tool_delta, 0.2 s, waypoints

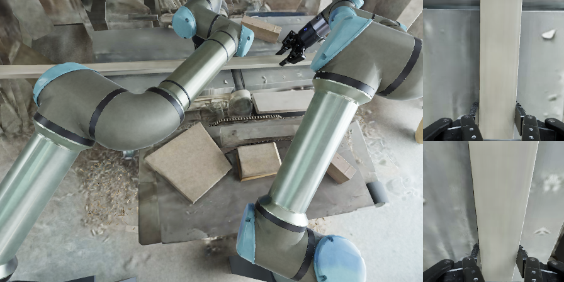R 366 763 760, -50 86 -8, 15 0 -99, 48. L 25 765 708, -7 100 -1, 16 0 -99, 48. Camera 799, 9 90 43, 99 -10 0

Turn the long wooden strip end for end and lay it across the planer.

R504499503500500500460 L504501506500500500460
